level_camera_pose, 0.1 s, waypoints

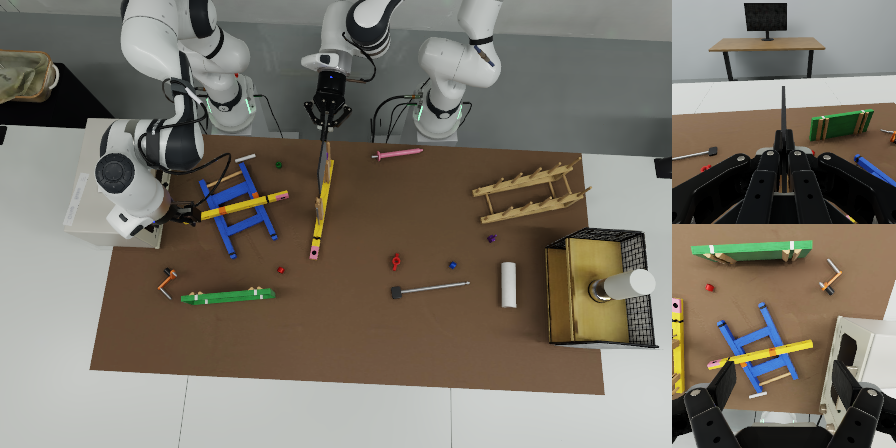R -401 1082 305, -1 100 -1, -100 -1 -4, 87. L -34 1075 539, -14 27 -95, -99 0 15, 6. Camera 1449, 0 96 27, 100 0 0
R400770326499600499400499496087 L491769385486527405401500515006

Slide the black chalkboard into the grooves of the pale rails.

L491776385485526405401500515000
